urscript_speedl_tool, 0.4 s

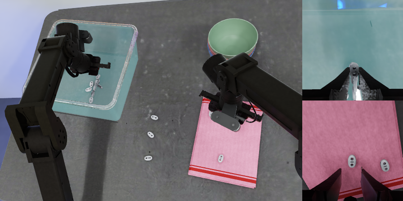R 103 796 362, 1 100 0, -84 1 54, 25. L -315 788 564, 9 93 35, 97 -1 -23, 11. Camera 844, -13 87 48, 99 15 0

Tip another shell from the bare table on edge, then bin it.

speedl(in_tool([0.000, 0.000, 0.001, 0.00, 0.00, 0.00]), a=5) # right
rq_move(178) # right
speedl(in_tool([0.001, 0.000, 0.002, 0.01, 0.00, 0.00]), a=5) # left
rq_move(183) # left
